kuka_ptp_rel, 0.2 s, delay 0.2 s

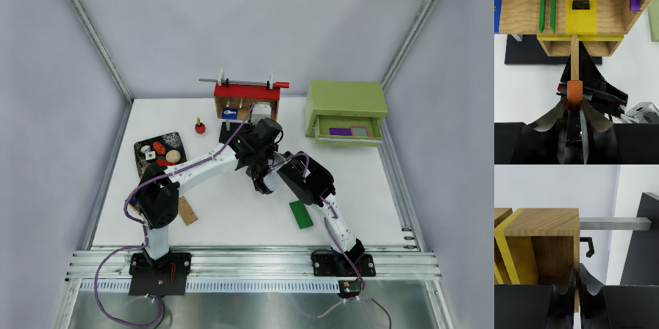R joints 43 134 67 68 65 90, 481 -43 111, 93 -36 1, 1 0 -100, 5. L joints -51 109 92 -24 -38 -28, 391 -24 192, 86 -8 -50, -9 -100 1, 14. Camera -174 2 951, 51 1 -86, 1 -100 -1

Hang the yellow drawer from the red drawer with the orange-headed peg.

R: PTP_REL {A1 -0.08, A2 -1.05, A3 -0.25, A4 -1.30, A5 -0.33, A6 0.04}
R: GRIP(0.0)
L: PTP_REL {A1 0.51, A2 0.94, A3 0.53, A4 1.67, A5 0.19, A6 0.73}
L: GRIP(0.0)
